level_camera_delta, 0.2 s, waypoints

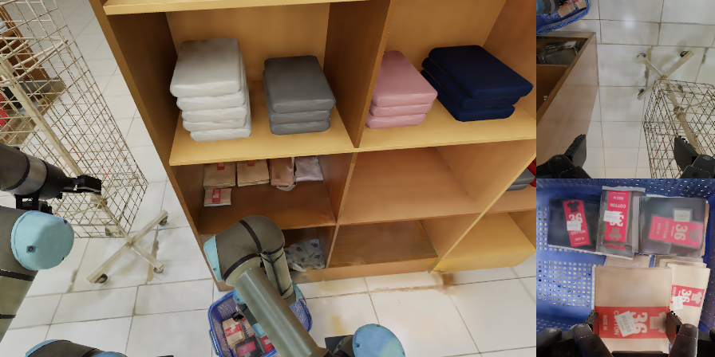R -130 1386 398, -2 100 4, -85 0 -52, 67. L -482 537 441, -7 88 46, -99 -1 -13, 88. Camera 951, -2 75 66, 100 3 0

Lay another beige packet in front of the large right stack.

R499435502500496500459
